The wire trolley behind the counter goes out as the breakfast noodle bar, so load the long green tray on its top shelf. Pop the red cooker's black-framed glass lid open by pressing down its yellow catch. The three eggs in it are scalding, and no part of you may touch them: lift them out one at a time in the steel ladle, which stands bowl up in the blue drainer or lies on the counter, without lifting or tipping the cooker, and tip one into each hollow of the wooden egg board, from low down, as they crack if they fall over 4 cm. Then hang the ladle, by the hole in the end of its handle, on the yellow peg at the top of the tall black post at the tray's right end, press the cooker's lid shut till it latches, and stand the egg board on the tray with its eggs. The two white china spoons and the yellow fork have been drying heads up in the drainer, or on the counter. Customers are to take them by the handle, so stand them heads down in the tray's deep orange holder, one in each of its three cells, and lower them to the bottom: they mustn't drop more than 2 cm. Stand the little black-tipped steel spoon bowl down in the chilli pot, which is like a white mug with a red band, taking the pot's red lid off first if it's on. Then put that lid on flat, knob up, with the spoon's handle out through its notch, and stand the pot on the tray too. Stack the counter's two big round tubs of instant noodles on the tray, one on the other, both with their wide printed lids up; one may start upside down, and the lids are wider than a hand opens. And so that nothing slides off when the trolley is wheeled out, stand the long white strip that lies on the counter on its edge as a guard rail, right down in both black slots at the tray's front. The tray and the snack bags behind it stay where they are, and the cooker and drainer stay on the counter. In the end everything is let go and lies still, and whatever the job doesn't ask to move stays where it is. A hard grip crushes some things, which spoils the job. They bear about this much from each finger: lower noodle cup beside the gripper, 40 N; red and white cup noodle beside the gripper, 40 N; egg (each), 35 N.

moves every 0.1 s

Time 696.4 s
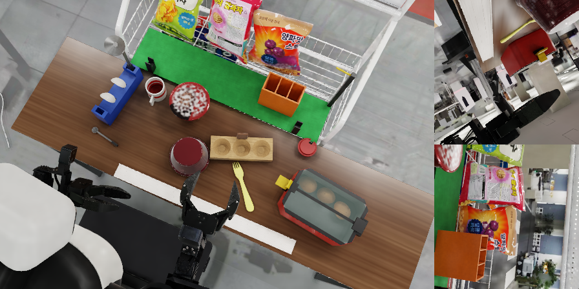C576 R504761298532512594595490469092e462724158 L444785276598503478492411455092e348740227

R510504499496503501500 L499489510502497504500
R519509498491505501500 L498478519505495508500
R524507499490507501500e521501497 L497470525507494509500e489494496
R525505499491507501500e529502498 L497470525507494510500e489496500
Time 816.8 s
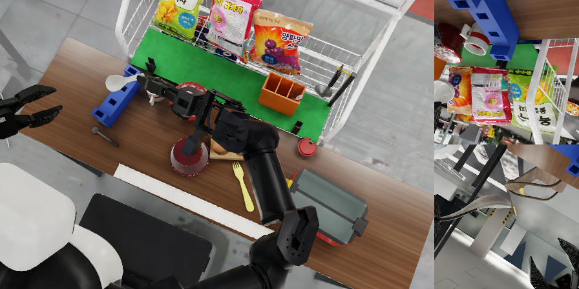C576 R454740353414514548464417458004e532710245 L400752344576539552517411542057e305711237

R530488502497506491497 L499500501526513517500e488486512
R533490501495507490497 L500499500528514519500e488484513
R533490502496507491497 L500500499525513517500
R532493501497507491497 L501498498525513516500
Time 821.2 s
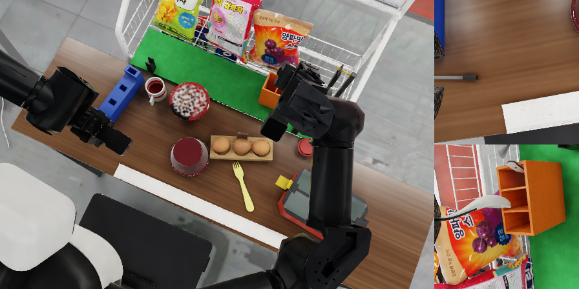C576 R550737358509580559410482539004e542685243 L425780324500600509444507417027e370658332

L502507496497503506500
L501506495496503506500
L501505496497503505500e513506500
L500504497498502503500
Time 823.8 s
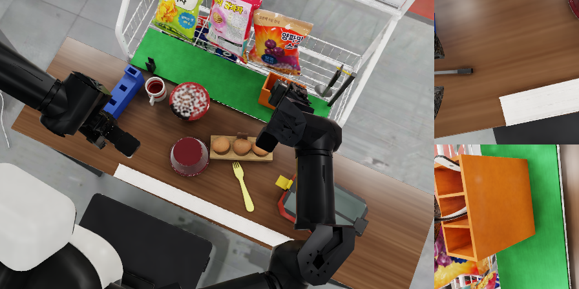C576 R550766358509581559410481539004e540696242 L425782323493600505440499420027e377660332

R500507501
R500509500
R499508500
R499508500
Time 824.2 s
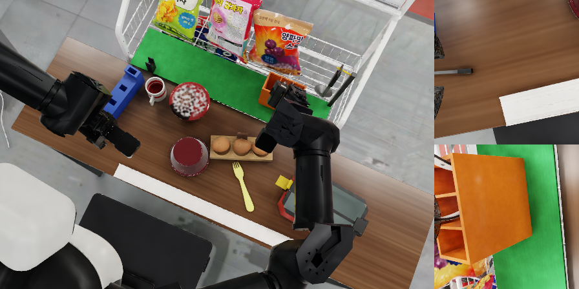C576 R550769358509580559410481539004e539697242 L425782323493600505440499420027e377660332

R500508500
R500505500
R500502500500500500514
R500500500501500500510
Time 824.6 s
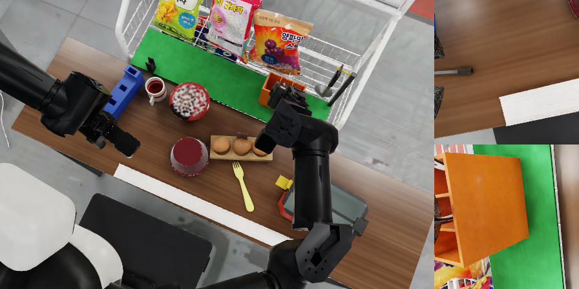C576 R550771358509580559410481539008e539698242 L425782323493600505440499420027e377660332

R500500500501500500508
hold
hold
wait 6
R499491494 L499514500
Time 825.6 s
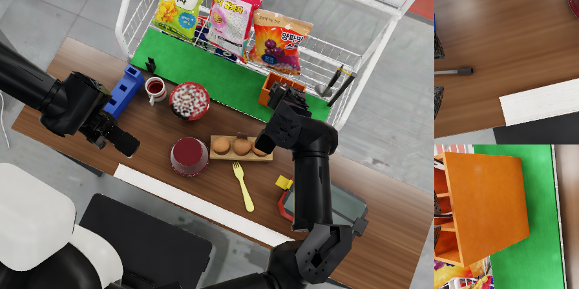C576 R550770358509580559410481539013e540697241 L426783323493600504440499420027e377661332

R498482487 L498528501500499500500
R497477484 L495536502
R495478484 L496535503
R496487491501514511500 L497531503501499500500
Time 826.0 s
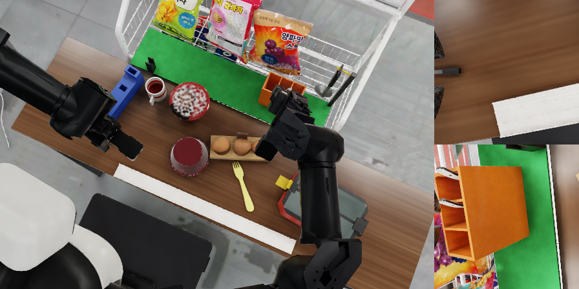C576 R549763352509580559410481539013e542695235 L425794323493600504441499419027e379668333

R497496497503529522500 L497528502e499528501
R499502499504535526500 L497522502e497524501
R500503498504535526500 L497518500
R499502499504535526500 L498509501500499501473
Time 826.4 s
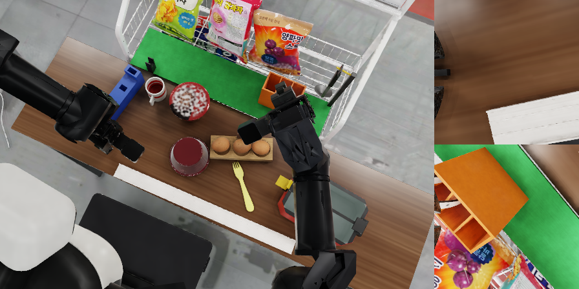C576 R549761352509580559449453572013e542701230 L424803324493600505441500419027e378676333

R498502499504534525500 L498503500500499501473
R495501500504534526500 L497502498499500501481
R496500500504534526500e485529499 L496503497499500501494
R493504486504523520500e489523486 L495503497499500501494
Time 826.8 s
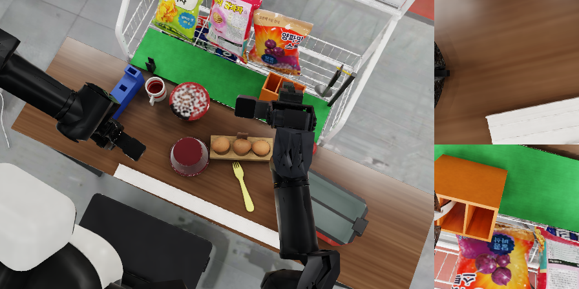C576 R548762351509580559513440579013e538711226 L425803325493600505442500419006e379677333

R489508472503513515500 L495503497499500501494
R493509471501508509500 L496503497e496506500
R491507473501507509500 L496503497e496506500
R490508468502508511500 L496503496
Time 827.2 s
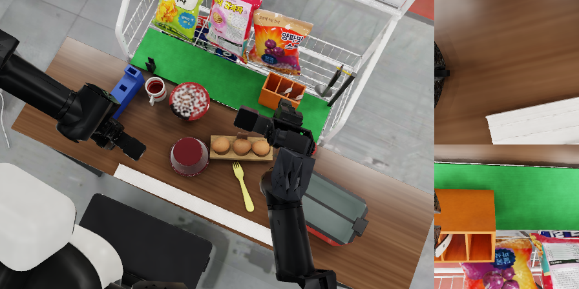C576 R545765341505580560531441575013e537714217 L425803325493600505441500419006e378677333

R493507471502507509500 L495503497
R492508471501507509500 L495503497
R491508468501508511500 L495503497
R493508471501507510500 L495503497
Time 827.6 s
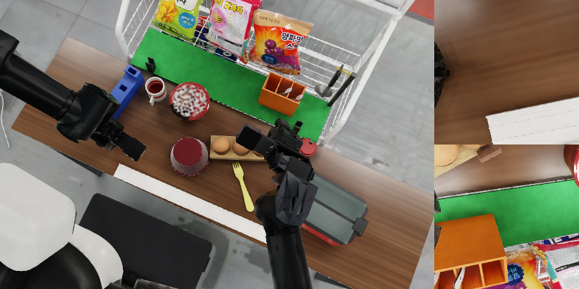C576 R542768329501579562548446569013e536714204 L425803325493600505441500419006e378678333

R493508471501507509529 L496503497
R493508468500509511529 L496503497
R493507471500507510523 L495503497
R494506472501507509509 L495503497
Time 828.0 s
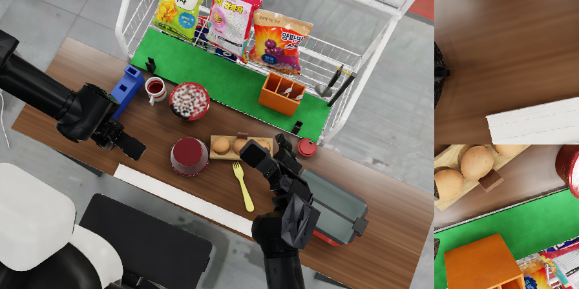C576 R540771317496578562562453563039e534714193 L425803325493600505441500419006e378678333

R492508468501508511500 L496503497
R493509471500508510500 L496503497
R494508471500508510500 L495503497
R492507468500508511500 L495503497
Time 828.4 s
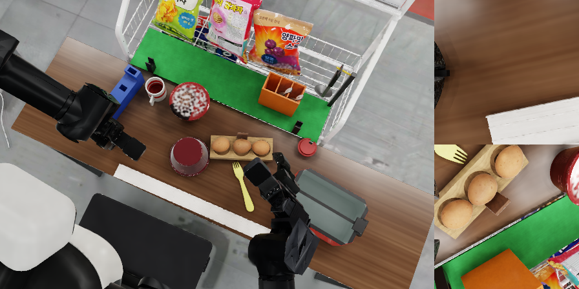C576 R536774304491577564576464554041e526717180 L425803325493600505441500419006e378678333

R494508470499507510500 L496503497
R494507471499507510500 L496503497e496506500
R493507468500509511500 L495503497e496506500
R493507471500508509500 L496503496
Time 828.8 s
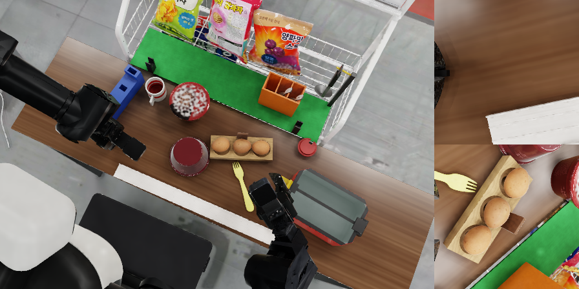C576 R533778292487576564586476545041e515719171 L425803325493600505441500419006e377679333

R494507471499507510500 L496503497
R493506472499507510500 L496503497
R495507473499507509500 L495503497
R497504484500504506500 L495503497
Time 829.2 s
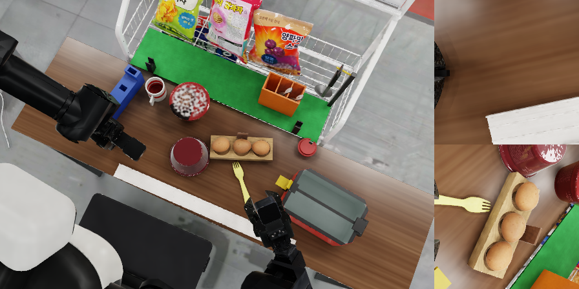C576 R530780282484575564592487538041e507720164 L425803325493600505441500419007e377679333

R498503487500503504500 L496503497
R498503486499503505500 L496503497
R496504485499503505500 L495503497
R499503489500503504500 L495503497
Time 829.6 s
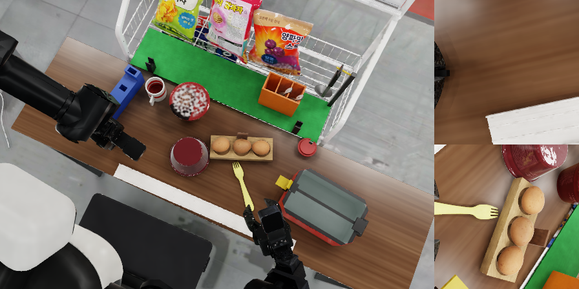C576 R529781277481574565594494534041e502720161 L425803325493600505441500419007e377679333

R498503491500503503500 L496503497
R499502492500503503500 L496503497
R498502492500502503500 L495503497
R499501492500502503500 L495503497
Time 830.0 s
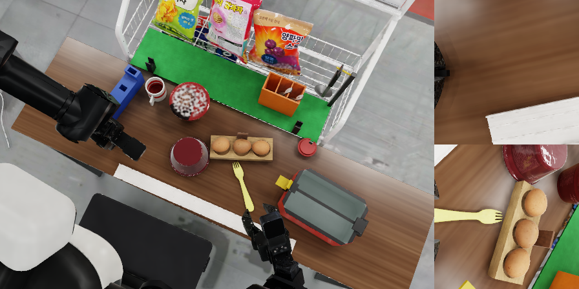C576 R528782274481573565595497531041e499720160 L425803325493600505441500419007e377679333

R499502492500502503500 L496503497
R499502494 L496503497
R500501497 L495503497
L495503497
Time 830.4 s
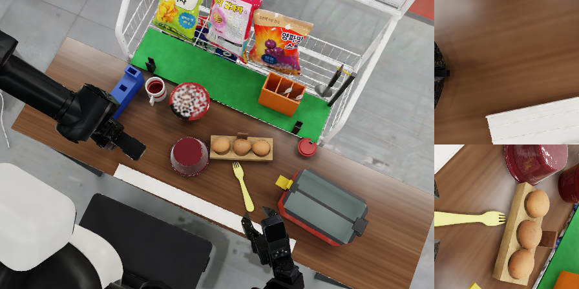C576 R528782272480573566595499530041e498720159 L425803325493600505441500419006e377678333

L496503497
L496503497
L495503497
L495503497
L496503497
L496503497
R498514504 L496488497500499500494
R497527508 L496473497
R496522506 L501476503
R497521507 L504475506504495496494
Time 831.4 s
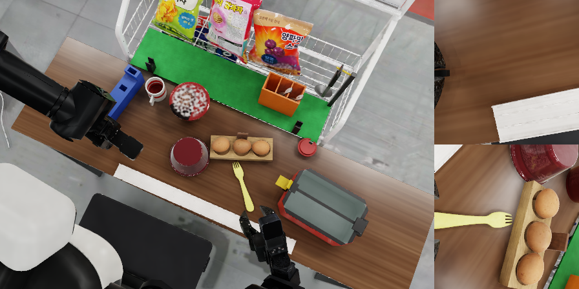C576 R527790274480573566595500530041e498723161 L424796323493600505443500418006e374674333

R497526510500501499500 L500469503505489495494
R496521507 L504474504504492495494
R496516506 L506476505504491493494
R499517507 L503472505506487492494
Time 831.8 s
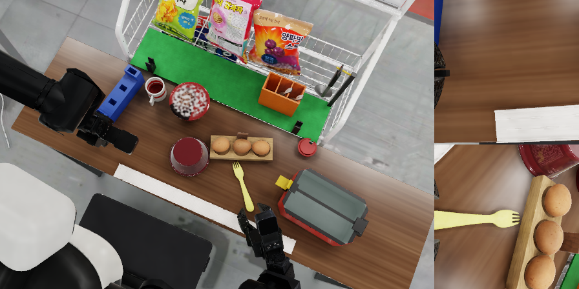C576 R526797276481573566596499529041e497725163 L425787324498600509454507412006e368673334

R498518507 L504469506507485490494
R498516507 L506470506507485490494
R499508505500500500467 L506473509506484491494e483487498
R500503502500500500467 L508476512506485490494e484485498
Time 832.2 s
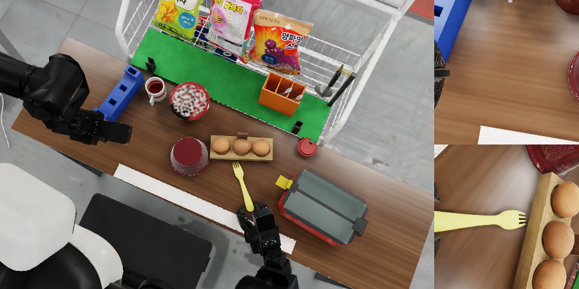C576 R526803278481573565596499529028e498727166 L428774326510598519479521404006e359672333

R501500502500500500475 L508480519507485490494
R501500501500500500489 L508485518506485491494
R501500501500500500489 L512491521505485490494
R500500501500500500489 L515495524504485489494
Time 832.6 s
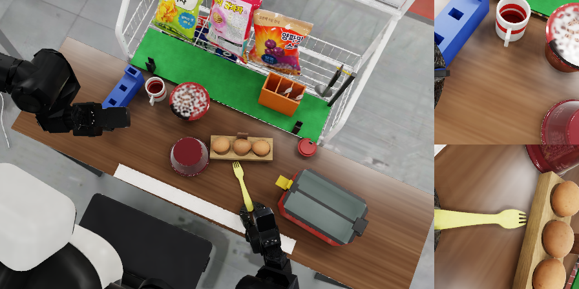C576 R526803278481573566596500529021e498728166 L433769334519594529504529404006e353671332

L515498526504485489494
L516499527504485489494
L516500527503486488494
L516501528503486488494
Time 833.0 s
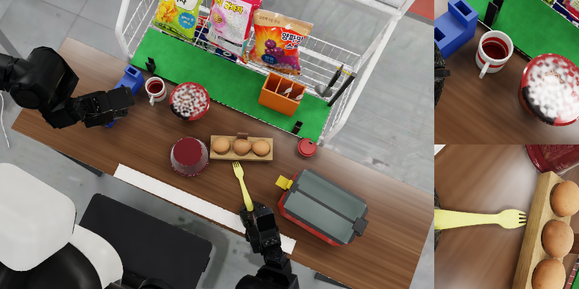C576 R526803278481573566596500529021e498728166 L440768343528589537525530408006e349675331

L516501528502486488494e491521497
L516501527502486487494e492523496
L516500527502486487494
L515501526501487487494
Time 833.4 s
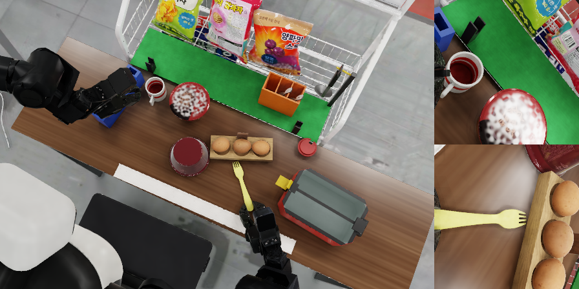C576 R526803278481573566596500529021e498728166 L449767355537581546550524417006e347683330

L516501527501487486494
L515502526500487486494
L508503513499493493494
L507503511500494494494
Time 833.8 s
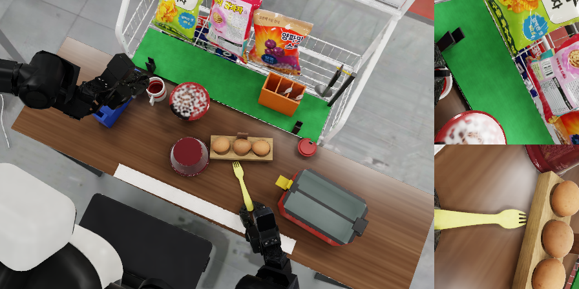C576 R526803278481573566596500529021e498728166 L454767364542574553565516426006e346689329

L512500514500493491494
L510503514499493491494
L505502508499497495494e499512497
L504501506500497496494e499511497
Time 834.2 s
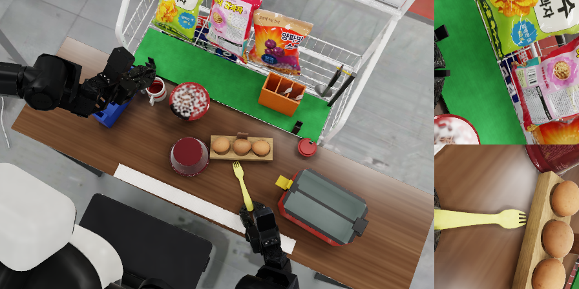C576 R526803278481573566596500529021e498728166 L458768368546570555571509430006e346693328

L505500508500496495494
L504501508500496496494
L504501506500497497494
L505501506500498496494
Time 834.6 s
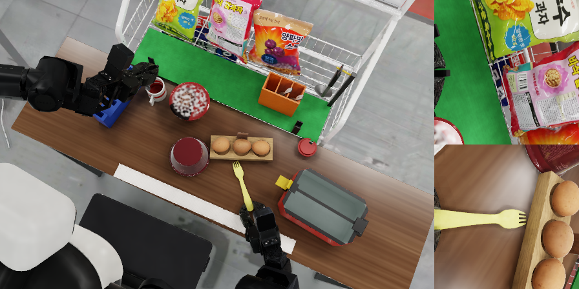C576 R526803278481573566596500529021e498728166 L460767371548566558575504434006e347696327

L504501506500498496494
L503501506499497497494
L503500504499498498494
L502500502
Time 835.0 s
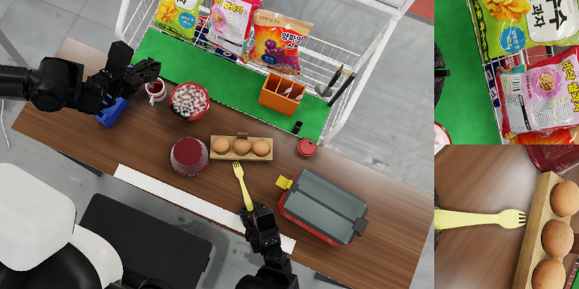C576 R526803278481573566596500529021e498728166 L462767374548565559577501436006e348697327

hold
hold
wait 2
R500485500 L499510499
R500470500 L499521499
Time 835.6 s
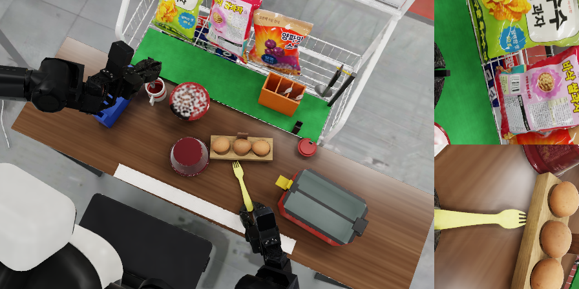C576 R525800278481573565596500528021e498727166 L462769374549564559577500436006e348698327

R501474501 L498519498
R501474501501497496490 L497521496
R500469500500496494490 L498523497
R501471501501496494490 L496524495
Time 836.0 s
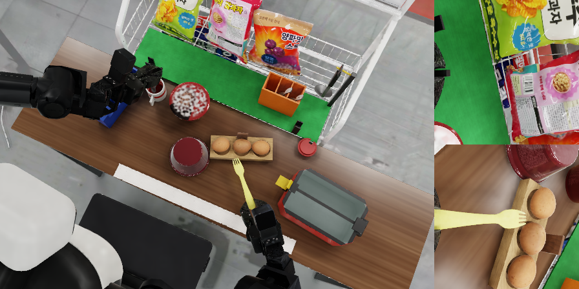C576 R526790279482574565595496531021e499724163 L462776373549564559577500436006e349701326

R500471502501493491490 L497519497
R501468501501490487490 L499514499
R500476502502493491490 L498510499
R499477501501493491490 L498505498500500500514e498506497
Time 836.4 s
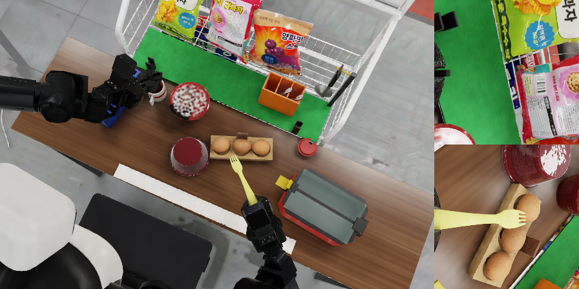C576 R526779279486575564589482541021e502719160 L461782372549565559577500436007e350704325

R500470501501491487490 L500500500501500500510e498504498
R500461504502489484490 L499501500500500500508
R499462502501488484490e514477492
R500462503501488484490e514477493
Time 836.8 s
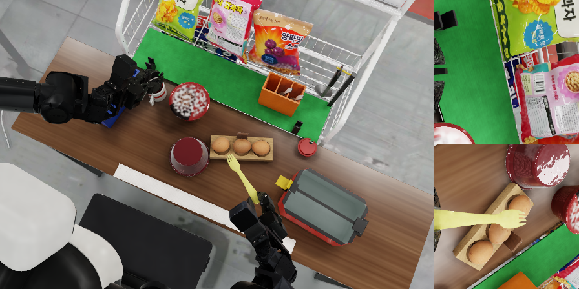C576 R527765280493577564576463553021e507712158 L461782372549564559577500436015e349705324

R500462503502488484490
R499463502502488484490
R500463502501489484490
R500464504501489484490
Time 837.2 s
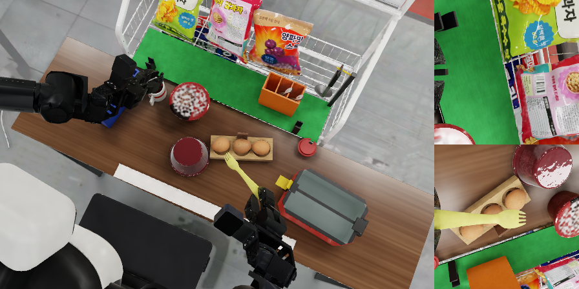C576 R527750281500576565557447563021e511706156 L461782372549564559577500436015e349705324

R500465507501488484490
R501470510501488485490
R502473512501488484490
R503478516500489484490
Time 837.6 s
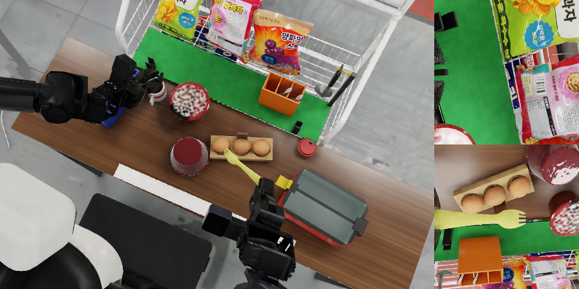C576 R528739286506575566533436569021e517701159 L461782372549564559577500436015e349705324

R503482519499489484490
R504487525499489484490
R506491529498489484490
R506497532497489485490
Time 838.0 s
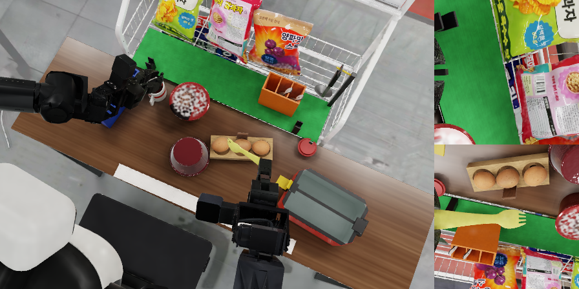C576 R530734295512574566509433573021e529694167 L461782372549564559577500436015e349705324

R507499534497489485490
R508501535497490485490
R509501535497490485490
R509501535496490485490
